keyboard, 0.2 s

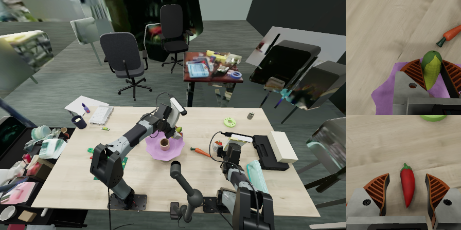R 308 803 439, 12 53 84, 98 8 -19, 64. L 14 693 469, 50 81 30, 46 5 -89, 33. Camera 877, -1 75 66, 100 1 0

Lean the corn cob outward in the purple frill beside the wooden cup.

R> x1 L> x5
